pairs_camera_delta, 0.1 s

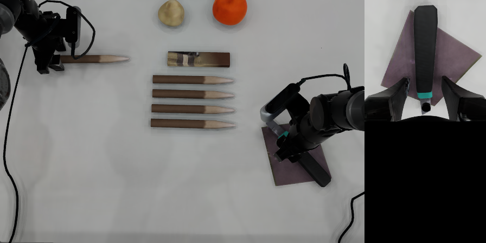R 233 47 889, -6 30 95, -79 57 -23, 52. L -285 -149 989, 14 33 93, -2 -94 34, 44. Camera 861, -1 -40 -92

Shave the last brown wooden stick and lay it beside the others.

R: position x=+4 y=+7 z=+4 rotation rx=-0.8 ry=+0.4 rz=+0.6 grip=+1 | L: position x=+0 y=+0 z=+0 grip=+1
